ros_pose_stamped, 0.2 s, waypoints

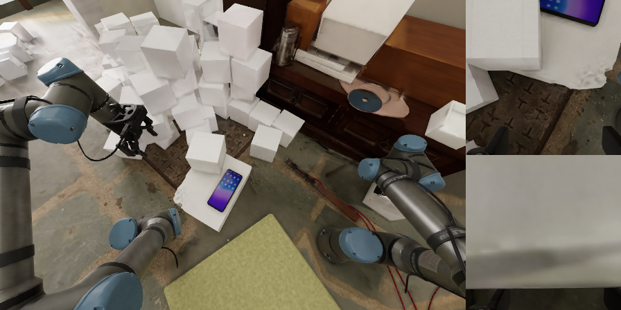R 259 -677 112, -22 -27 -94, -78 63 0, 88. L 294 337 392, -4 -26 -97, -99 15 0, 87. Camera -21 2 923, 47 4 -88, 4 -100 -3
right_pose: {position: {x: 0.2590, y: -0.6772, z: 0.1119}, orientation: {x: 0.423, y: -0.889, z: 0.076, w: 0.157}}
right_gripper: {position: 0.0876}
left_pose: {position: {x: 0.2937, y: 0.3368, z: 0.3918}, orientation: {x: 0.647, y: -0.751, z: 0.085, w: 0.101}}
left_gripper: {position: 0.0872}

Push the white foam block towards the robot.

right_pose: {position: {x: 0.2278, y: -0.7035, z: 0.1119}, orientation: {x: 0.423, y: -0.889, z: 0.074, w: 0.158}}
left_pose: {position: {x: 0.2939, y: 0.3367, z: 0.3918}, orientation: {x: 0.648, y: -0.750, z: 0.083, w: 0.099}}
left_gripper: {position: 0.0876}
